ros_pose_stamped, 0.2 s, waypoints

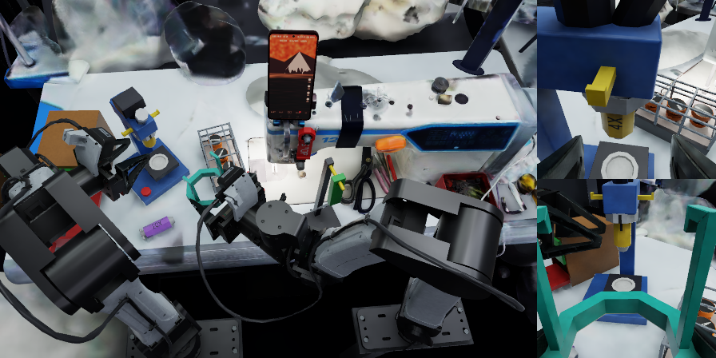R 244 142 147, 71 69 -13, 70 -71 0, 78. L 336 289 151, 69 -68 -24, -70 -71 3, 54. Camera -105 65 826, 47 -4 -88, -8 -100 0
right_pose: {position: {x: 0.2443, y: 0.1424, z: 0.1470}, orientation: {x: -0.696, y: -0.284, z: -0.611, w: 0.250}}
right_gripper: {position: 0.0776}
left_pose: {position: {x: 0.3361, y: 0.2891, z: 0.1507}, orientation: {x: 0.733, y: -0.291, z: 0.566, w: 0.242}}
left_gripper: {position: 0.0541}

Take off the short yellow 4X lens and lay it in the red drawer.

right_pose: {position: {x: 0.2443, y: 0.1423, z: 0.1469}, orientation: {x: -0.696, y: -0.285, z: -0.611, w: 0.249}}
right_gripper: {position: 0.0723}
left_pose: {position: {x: 0.3420, y: 0.2917, z: 0.1499}, orientation: {x: 0.729, y: -0.299, z: 0.569, w: 0.235}}
left_gripper: {position: 0.0552}
